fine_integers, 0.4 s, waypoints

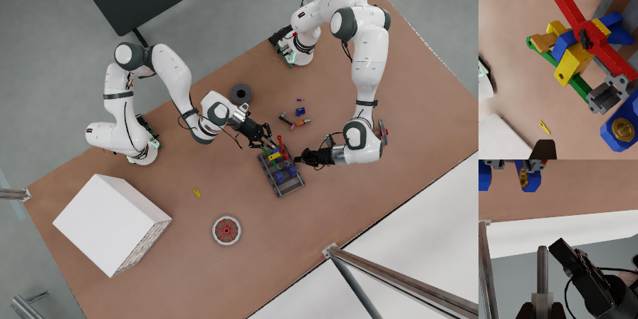R 392 7 308, 85 38 -36, -31 92 22, 15. L 501 80 236, -44 -66 -61, 66 22 -72, 0. Camera 547 -258 1466, -16 9 -98, 56 83 -1
39179,707,30784,-1694,19561,4364,1504,50070,7991,23635,-13578,-23993,13547,1

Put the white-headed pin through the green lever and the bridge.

40847,698,21147,-3612,18005,2735,5,50060,7967,23632,-13583,-23993,13545,0
